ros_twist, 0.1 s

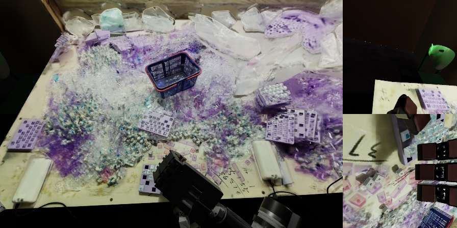R 297 -5 44, -2 86 -51, 99 10 12, 29, tips -21 93 160, -34 121 150, -39 141 126, -37 160 100. L 273 502 226, 55 4 -83, -52 -76 -38, 122, tips -34 -91 164, 70 -223 214, 64 -250 188, 61 -267 155. Camera 215 1 619, 53 -3 -85, -3 -100 2

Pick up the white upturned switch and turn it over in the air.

right_twist: {linear: {x: -0.001, y: 0.005, z: 0.052}, angular: {x: 0.00, y: 0.00, z: 0.00}}
right_gripper: {position: 0.028}
right_thumb: {thumb_x: 0.000, thumb_y: 0.000, thumb_z: 0.000}
right_index: {index_x: 0.000, index_y: 0.000, index_z: 0.000}
right_middle: {middle_x: 0.000, middle_y: 0.000, middle_z: 0.000}
right_ring: {ring_x: 0.000, ring_y: 0.000, ring_z: 0.000}
left_twist: {linear: {x: 0.000, y: 0.000, z: 0.000}, angular: {x: 0.00, y: 0.00, z: 0.00}}
left_gripper: {position: 0.122}
left_thumb: {thumb_x: 0.000, thumb_y: 0.000, thumb_z: 0.000}
left_index: {index_x: 0.000, index_y: 0.000, index_z: 0.000}
left_middle: {middle_x: 0.000, middle_y: 0.000, middle_z: 0.000}
left_ring: {ring_x: 0.000, ring_y: 0.000, ring_z: 0.000}
